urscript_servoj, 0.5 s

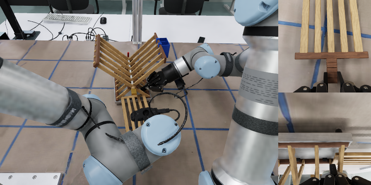R joints 88 -64 117 -125 -36 68, 478 -37 71, -16 82 -55, -98 -19 1, 0. L joints -149 -101 -133 -26 112 -68, 204 -36 57, 39 7 -92, 18 -98 1, 18. Camera -88 -10 630, 70 -1 -72, 0 -100 1
servoj([1.5347, -1.1179, 2.0450, -2.1811, -0.6344, 1.1927]) # right
rq_move(254) # right
servoj([-2.6035, -1.7699, -2.3210, -0.4574, 1.9587, -1.1939]) # left
rq_move(202) # left

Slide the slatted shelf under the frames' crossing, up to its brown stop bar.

rq_move(255) # right
servoj([-2.5981, -1.7712, -2.3214, -0.4512, 1.9564, -1.1881]) # left
rq_move(255) # left
